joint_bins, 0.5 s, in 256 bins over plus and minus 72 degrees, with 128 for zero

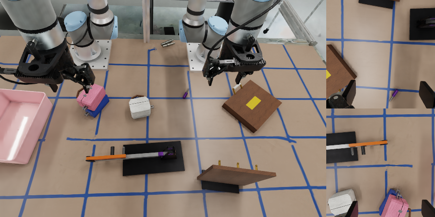R joints 94 -85 80 -90 -93 5, 541 -224 382, 5 -4 -100, -2 -100 4, 88. L joints -91 -87 -91 -86 94 -2, 501 251 374, 10 7 -99, 2 -100 -7, 89. Camera 866 12 838, -50 7 -86, 3 100 6

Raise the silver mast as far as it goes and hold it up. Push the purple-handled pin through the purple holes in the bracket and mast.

123 124 153 94 138 159 140 119 135 118 135 141 80 255
